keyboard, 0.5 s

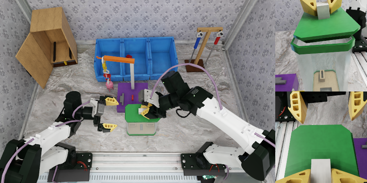R 23 714 313, -79 61 -4, -1 5 100, 18. L -96 766 319, 100 10 -1, -2 7 -100, 93. Camera 943, 0 87 49, 100 0 0

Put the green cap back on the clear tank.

R> x6 L> d1 s1
